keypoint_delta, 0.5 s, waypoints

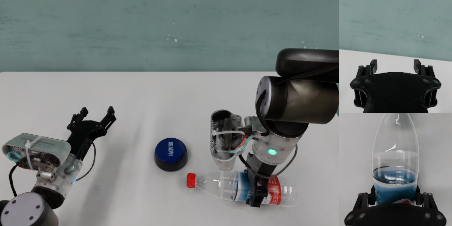R 156 460 212, -1 100 0, 13 0 99, 57. L -193 390 369, 17 6 98, 97 -16 -16, 67. Camera 501, -3 73 68, 100 4 0

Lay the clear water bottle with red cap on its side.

R502502500500499489502500508 L520493494513534484551520496
